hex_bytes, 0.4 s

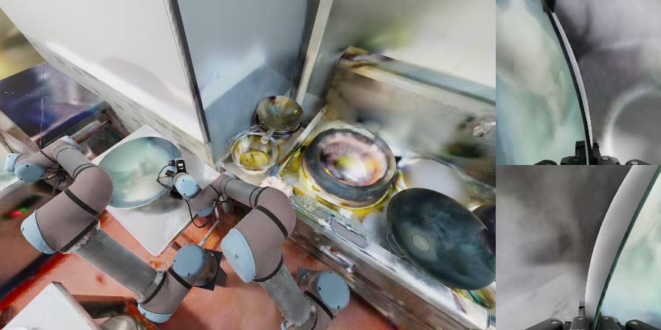R -372 891 536, -45 68 57, -78 -62 12, 6. L -773 886 563, 59 73 34, -77 63 -1, 7. Camera 1027, 0 83 56, 100 0 0

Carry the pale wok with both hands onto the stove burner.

72C88E5B87D28377D9FFF8875E369C7F87D67D1FF5
